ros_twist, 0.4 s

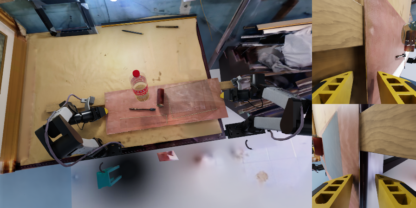R 199 -313 27, 24 74 -63, 0 -65 -76, 34. L 205 371 30, 22 -75 -62, -1 -64 77, 35. Camera -32 111 974, 25 -3 -97, -15 -99 0

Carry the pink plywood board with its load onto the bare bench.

right_twist: {linear: {x: 0.006, y: 0.021, z: -0.001}, angular: {x: 0.00, y: 0.02, z: -0.01}}
right_gripper: {position: 0.034}
left_twist: {linear: {x: 0.004, y: -0.017, z: 0.000}, angular: {x: -0.02, y: 0.01, z: 0.01}}
left_gripper: {position: 0.034}
